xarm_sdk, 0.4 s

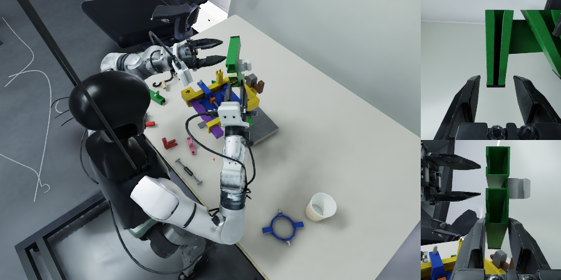R 308 -54 347, 62 67 42, 64 -73 23, 22. L 316 18 398, 71 -67 23, 15 -18 -97, 39. Camera -35 -357 824, 34 40 -85, 76 -65 0
right.set_servo_cartesian([307.6, -53.6, 346.5, 29.1, -61.4, -165.1])
right.set_gripper_position(228)
left.set_servo_cartesian([316.3, 17.7, 398.4, -76.6, -1.3, -133.6])
left.set_gripper_position(402)

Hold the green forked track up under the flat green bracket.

right.set_servo_cartesian([307.7, -53.7, 346.5, 29.1, -61.3, -165.0])
right.set_gripper_position(0)
left.set_servo_cartesian([328.3, 10.7, 400.8, -76.5, -2.5, -133.0])
left.set_gripper_position(412)
